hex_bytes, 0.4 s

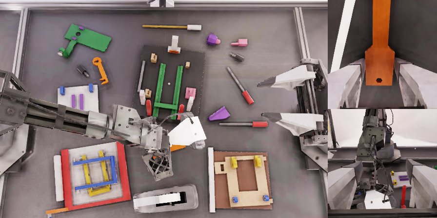R 193 486 167, -100 -7 -2, -2 0 100, 49. L -13 785 120, 1 100 0, 33 0 -94, 32. Camera 798, 1 96 30, 100 -1 0

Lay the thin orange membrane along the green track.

80A86E8DC7CC6C34CA88D7927A95957718687C9B02
